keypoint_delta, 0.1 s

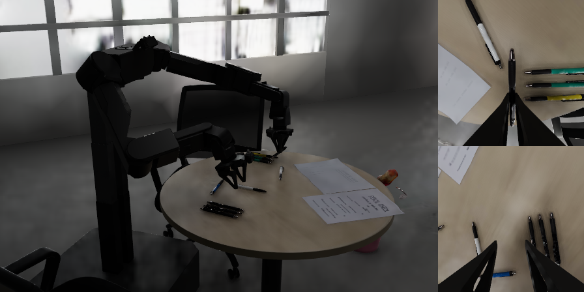R 70 709 1572, 38 92 -7, -57 18 -80, 48. L 260 736 1969, 2 99 -15, -84 10 53, 10. Camera 797, 0 34 94, 100 0 0

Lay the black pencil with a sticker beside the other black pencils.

R499498518512491511503504510 L490497477488499500482504511
